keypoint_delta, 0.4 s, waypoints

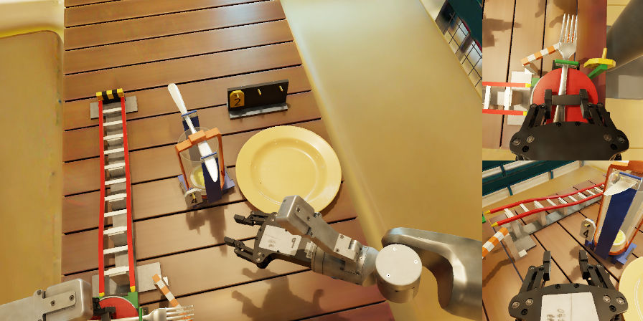R -3 664 242, -88 30 36, 38 0 92, 35. L -193 629 88, 62 77 17, 27 0 -96, 34. Camera 809, 0 87 50, 100 0 0

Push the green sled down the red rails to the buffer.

R500500499498499496501499505 L495508508491499534509499469
